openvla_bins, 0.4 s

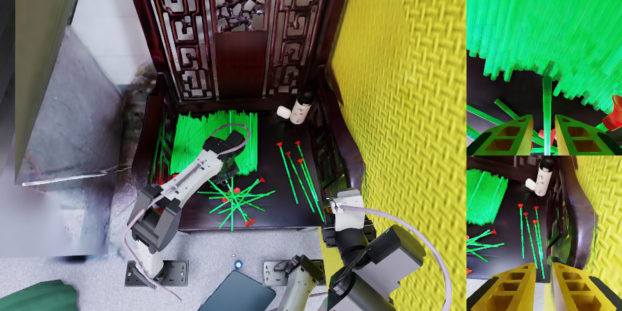R 244 123 568, 9 -49 87, 96 -18 -21, 14. L -38 74 892, -1 33 94, 90 -42 16, 18. Camera 906, -2 -36 -93

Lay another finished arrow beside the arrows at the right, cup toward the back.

128 128 128 128 128 128 35 135 127 126 129 130 130 0
